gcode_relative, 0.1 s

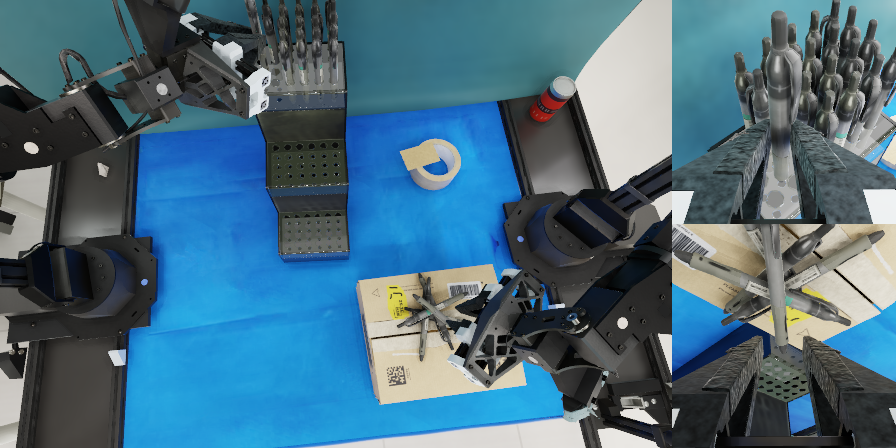R -144 -167 219, 15 26 -95, -71 70 8, 22. L 202 78 424, 69 -63 -35, -68 -73 -1, 9. Camera -146 18 779, 29 -3 -96, -11 -99 0

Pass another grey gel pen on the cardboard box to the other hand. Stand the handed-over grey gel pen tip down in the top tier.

T1 G91 G1 X-0.9 Y-1.3 Z-0.5 A-0.3 B-0.5 C0.9 S23.0
T2 G91 G1 X2.4 Y-1.9 Z-1.6 A0.0 B0.0 C0.0 S0.0
